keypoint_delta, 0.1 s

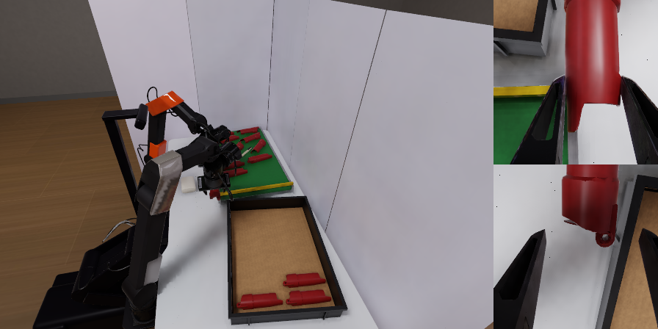R -115 633 696, -8 92 39, 98 0 20, 57. L -135 663 795, 15 64 -75, -98 0 -19, 36. Camera 781, 0 59 81, 100 0 0

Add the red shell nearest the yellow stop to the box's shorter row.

R498508503496501501505500502 L500500500535500507465500493
